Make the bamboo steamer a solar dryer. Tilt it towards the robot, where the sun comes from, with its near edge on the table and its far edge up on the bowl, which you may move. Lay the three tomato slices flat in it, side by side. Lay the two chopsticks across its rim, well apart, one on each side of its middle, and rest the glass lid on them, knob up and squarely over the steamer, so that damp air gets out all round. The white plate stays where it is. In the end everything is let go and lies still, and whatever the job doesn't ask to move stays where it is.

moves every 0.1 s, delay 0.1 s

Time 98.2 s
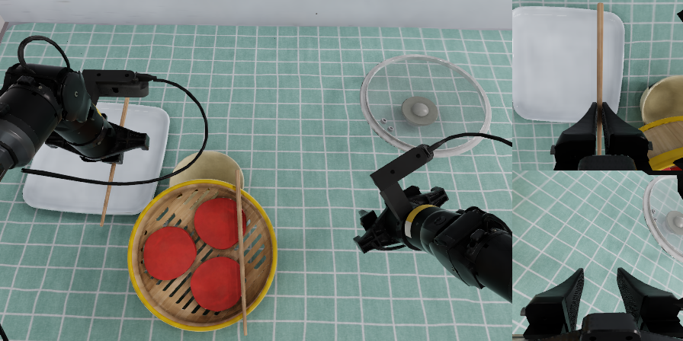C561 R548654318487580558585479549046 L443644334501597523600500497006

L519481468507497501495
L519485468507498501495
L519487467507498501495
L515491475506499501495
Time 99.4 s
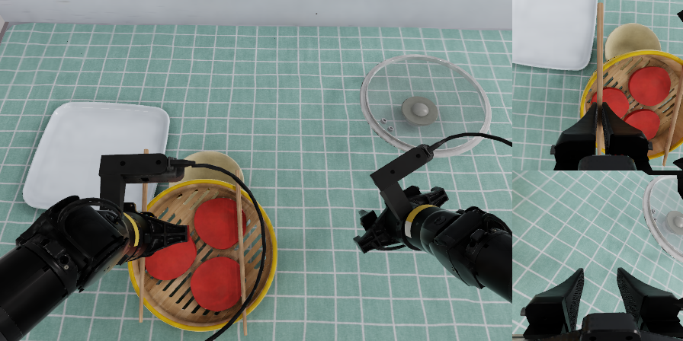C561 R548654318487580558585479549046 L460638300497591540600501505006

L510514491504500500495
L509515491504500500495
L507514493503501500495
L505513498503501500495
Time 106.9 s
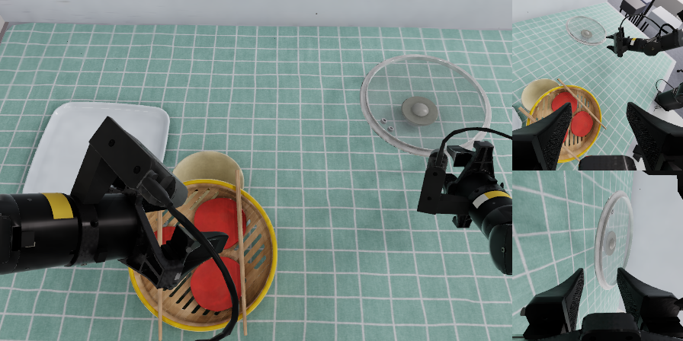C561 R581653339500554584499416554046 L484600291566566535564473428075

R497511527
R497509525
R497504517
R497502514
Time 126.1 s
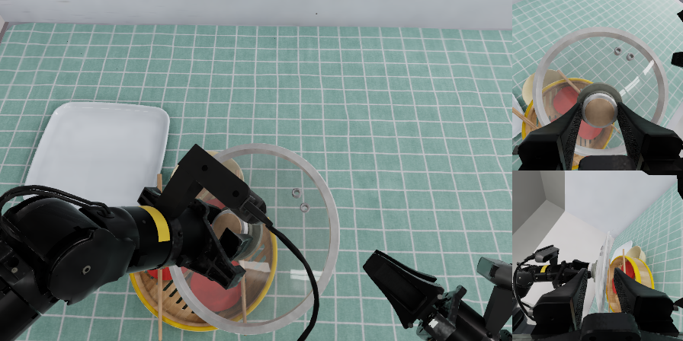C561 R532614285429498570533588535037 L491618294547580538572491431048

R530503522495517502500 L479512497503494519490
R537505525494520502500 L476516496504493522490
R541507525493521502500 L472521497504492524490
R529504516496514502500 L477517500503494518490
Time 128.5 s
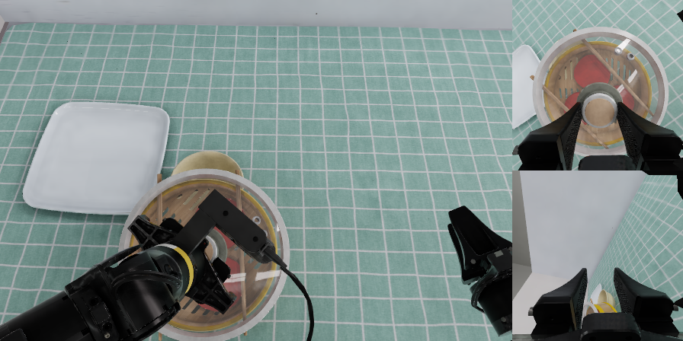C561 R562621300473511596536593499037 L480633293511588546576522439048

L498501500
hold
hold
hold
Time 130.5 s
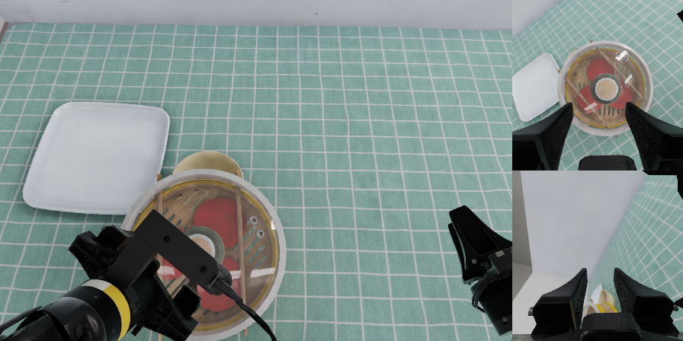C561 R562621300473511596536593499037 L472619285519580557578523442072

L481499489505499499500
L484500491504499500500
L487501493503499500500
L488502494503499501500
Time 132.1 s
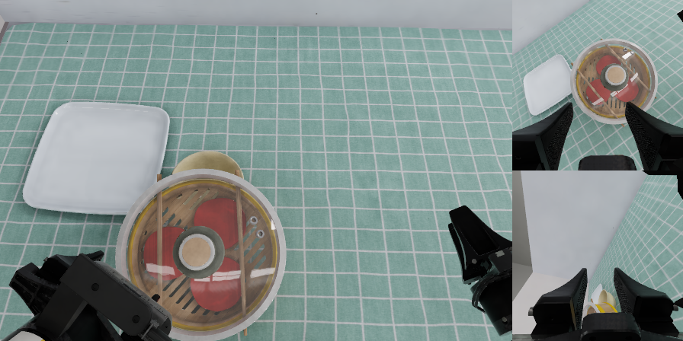C561 R562621300473511596536593499037 L462616279522572565580525445072

hold
hold
hold
hold
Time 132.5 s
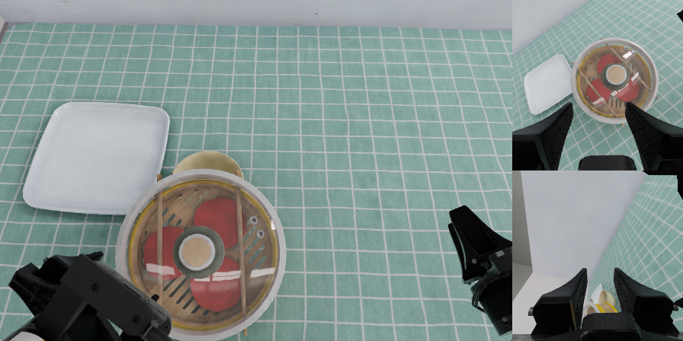C561 R562621300473511596536593499037 L462616279522572565580525446072

hold
hold
hold
hold
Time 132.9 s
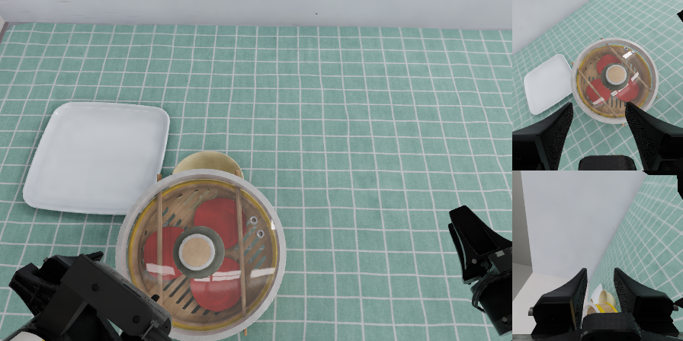C561 R562621300473511596536593499037 L462616279522572565580525446072

hold
hold
hold
hold
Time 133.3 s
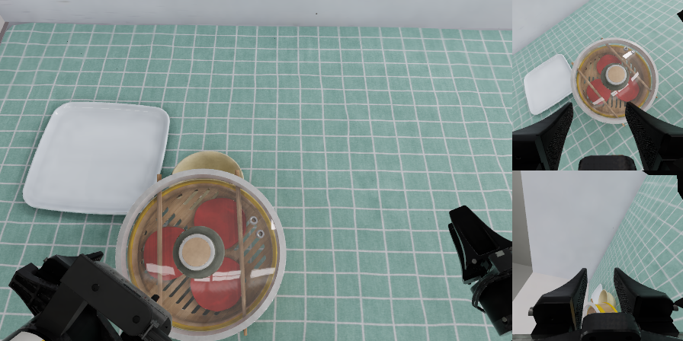C561 R562621300473511596536593499037 L462616279522572565580525446072

done
